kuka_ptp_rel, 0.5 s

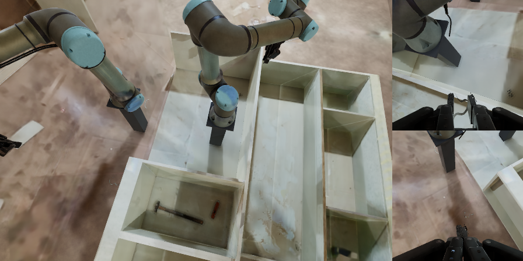R joints 55 -82 78 -71 -92 -4, 465 -477 790, -23 13 -97, 50 87 0, 0. L joints 221 -100 112 -81 -98 28, -272 474 675, 35 -19 -92, -91 -28 -29, 21. Camera 574 270 1586, -37 -8 -93, -21 98 0

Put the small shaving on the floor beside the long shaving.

L: PTP_REL {A1 25.50, A2 9.73, A3 4.36, A4 -8.34, A5 6.65, A6 0.19}
L: GRIP(9.9)
